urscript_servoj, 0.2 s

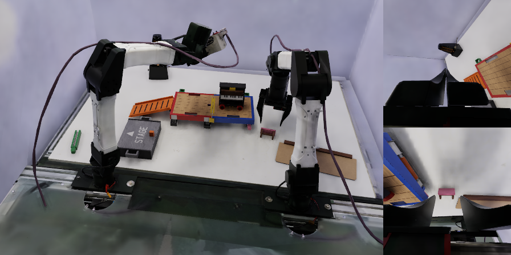R joints 11 113 86 -58 1 20, 348 -231 57, 9 -1 -100, -16 -99 0, 69. L joints -42 97 83 -10 -45 46, 433 106 278, 95 11 -29, -21 -45 -87, 0. Camera -714 -79 863, 77 11 -63, 14 -99 0
servoj([0.1926, 1.9643, 1.5009, -1.0181, 0.0250, 0.3440]) # right
rq_move(62) # right
servoj([-0.7253, 1.6970, 1.4414, -0.1736, -0.7870, 0.8063]) # left
rq_move(255) # left

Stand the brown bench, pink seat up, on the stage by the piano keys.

servoj([0.1988, 2.0138, 1.5486, -1.1041, 0.0022, 0.3510]) # right
rq_move(60) # right
servoj([-0.7243, 1.6970, 1.4414, -0.1736, -0.7870, 0.8063]) # left
